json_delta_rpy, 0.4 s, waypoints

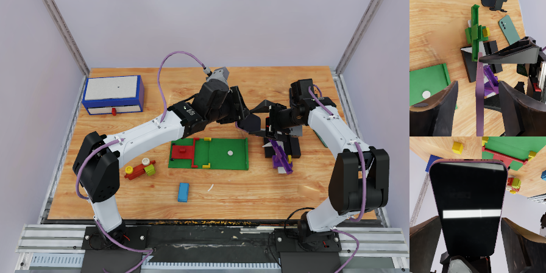R 335 -138 183, 27 62 -73, -95 6 -31, 70. L 345 -94 227, 65 -57 -50, -26 -79 56, 45. Camera -196 -4 958, 52 2 -85, 1 -100 -2

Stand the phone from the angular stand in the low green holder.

{"right": {"position": {"x": 0.0, "y": -0.3, "z": 0.0}, "rotation": {"roll": 0.0, "pitch": -0.2, "yaw": 0.2}, "grip": 0.33}, "left": {"position": {"x": 0.2, "y": -0.5, "z": 2.9}, "rotation": {"roll": -0.5, "pitch": -0.5, "yaw": -0.1}, "grip": 0.49}}
